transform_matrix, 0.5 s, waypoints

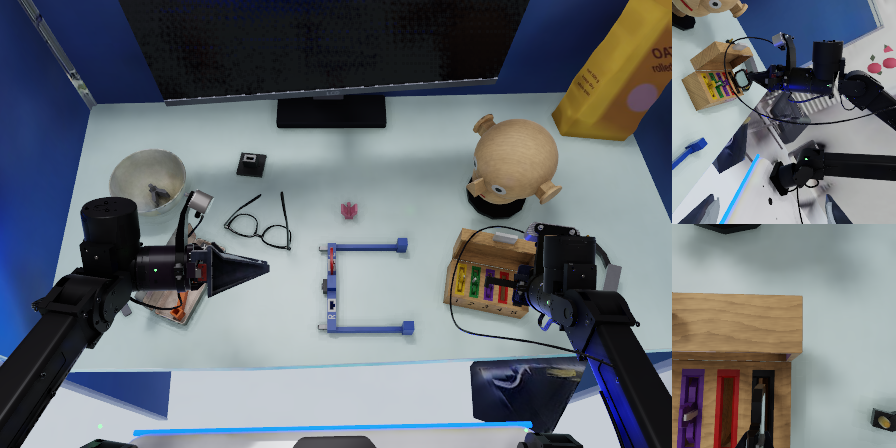R 281 -332 97, 48 -12 -87, -23 -97 0, 7. L 249 91 262, 8 -98 -17, -47 -19 86, 54. Camera -4 -5 864, 46 -1 -89, -2 -100 0
right matrix: 0.844 -0.233 0.482 0.281 -0.202 -0.973 -0.115 -0.332 0.496 0.000 -0.868 0.097; gripper: 0.007
left matrix: 0.879 -0.469 0.081 0.249 -0.008 -0.186 -0.983 0.091 0.476 0.863 -0.167 0.262; gripper: 0.054

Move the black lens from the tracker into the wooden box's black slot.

right matrix: 0.843 -0.230 0.486 0.281 -0.200 -0.973 -0.113 -0.332 0.499 -0.002 -0.866 0.085; gripper: 0.000
left matrix: 0.880 -0.468 0.080 0.249 -0.013 -0.191 -0.982 0.091 0.475 0.863 -0.174 0.262
